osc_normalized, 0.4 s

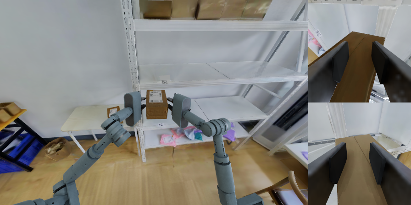R 683 -94 494, 90 34 -28, -30 -1 -95, 37. L 678 55 498, 88 -31 -36, 39 1 92, 38. Base. Camera 168 -1 883, 79 -1 -61, 0 -100 1

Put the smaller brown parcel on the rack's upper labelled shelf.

[0.001, -0.013, 0.133, 0.002, 0.000, -0.003, 0.18, 0.002, -0.014, 0.133, -0.002, -0.002, 0.000, 0.19, 0.000, 0.000, 0.000]
